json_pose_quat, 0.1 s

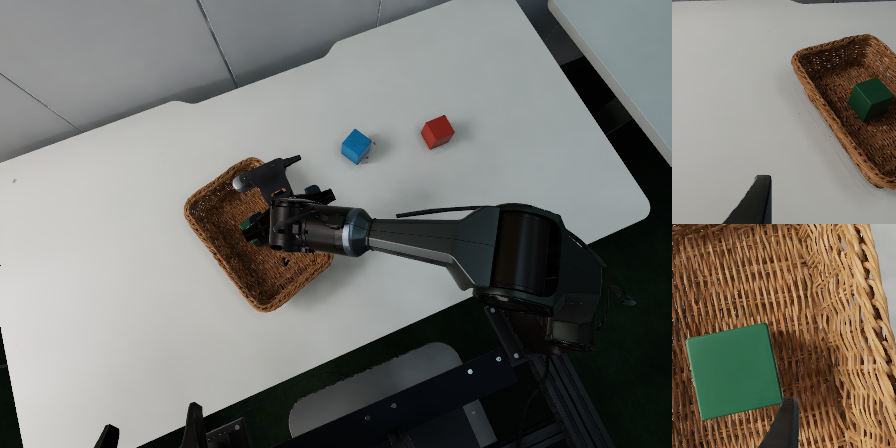R 351 31 124, 38 2 -93, 5 -100 0, 79. L 111 274 301, 83 -18 -52, -17 -98 7, 98. Camera 146 20 768, 22 -9 -97, -39 -92 0
{"right": {"position": [0.351, 0.031, 0.124], "rotation": [0.003, -0.981, -0.023, -0.192], "gripper": 0.079}, "left": {"position": [0.111, 0.274, 0.301], "rotation": [0.072, 0.870, -0.059, 0.485], "gripper": 0.098}}

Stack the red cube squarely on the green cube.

{"right": {"position": [0.357, -0.012, 0.127], "rotation": [-0.017, -0.983, 0.056, -0.175], "gripper": 0.080}}
